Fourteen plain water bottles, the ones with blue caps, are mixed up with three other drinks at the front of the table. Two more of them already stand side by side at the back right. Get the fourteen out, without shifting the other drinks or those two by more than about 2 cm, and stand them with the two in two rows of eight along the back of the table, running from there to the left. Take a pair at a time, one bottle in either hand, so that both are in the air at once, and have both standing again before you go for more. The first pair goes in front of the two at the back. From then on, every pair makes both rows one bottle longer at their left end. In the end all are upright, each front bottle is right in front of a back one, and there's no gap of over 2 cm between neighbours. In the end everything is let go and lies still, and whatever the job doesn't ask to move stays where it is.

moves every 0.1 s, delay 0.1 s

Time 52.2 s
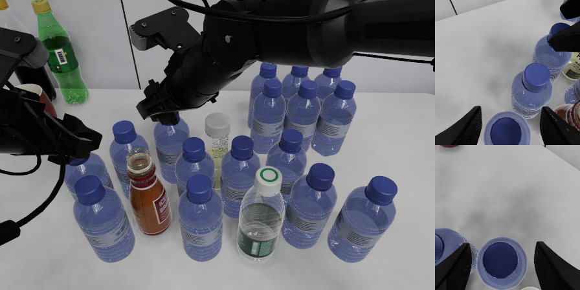C544 R480566343454574549573499568053 L453563323528571565592501460053

R498506499 L494525493493499503500
R498504499 L494523493493499503500
R499503499 L493521493493499503500
R499503499 L493521492493499503500
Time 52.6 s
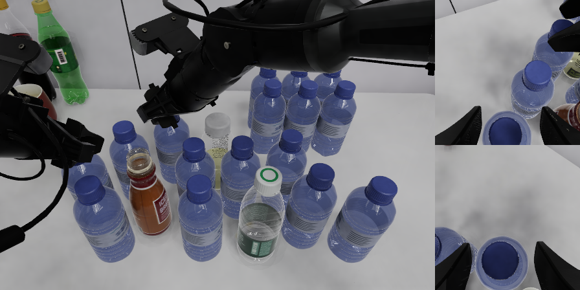C544 R480568343455574549573499568053 L453564323528571565592501460053

R499502499 L493521492493499503500
R499503498 L494521492493499503500
R499503498 L494520492493499503500
R499503499 L494520492493499503500
R499502499 L494520493493499503500
R499502499 L494520493493499503500
R499502499 L494520493493499503500
R499502499 L494520492493499503500
R499502498 L494520492493499503500
R500500500 L500500500500500500500
hold
L499503499
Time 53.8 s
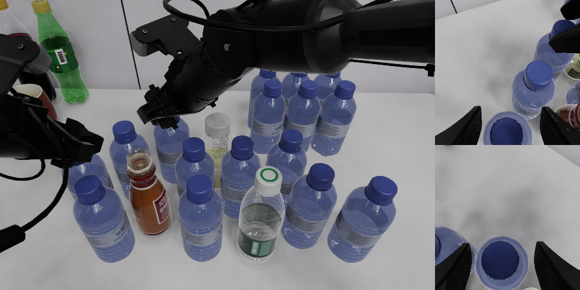C544 R480568343454574549573500568053 L453564324528570566592500460053

L498506497
L498508496497500502500
L498509496496500502500
L498509496496500502500
